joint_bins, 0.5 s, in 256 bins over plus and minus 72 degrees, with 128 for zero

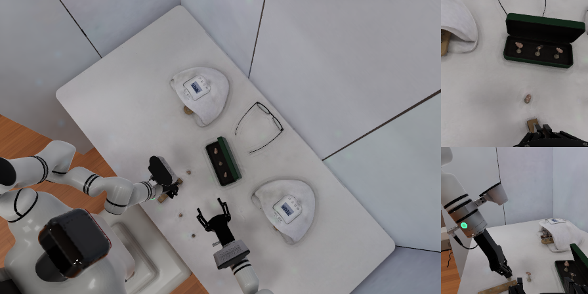R joints 24 114 -54 -37 -106 -95 63, 321 -96 126, 19 92 -35, 97 -24 -8, 66. L joints -20 -127 140 99 3 -86 -62, 282 47 51, 40 -6 -92, -13 -99 0, 6. Camera 316 -148 1335, 13 15 -98, 76 -64 0

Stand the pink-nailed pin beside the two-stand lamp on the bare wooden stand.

128 128 128 128 128 128 128 255 122 131 128 120 123 135 123 0
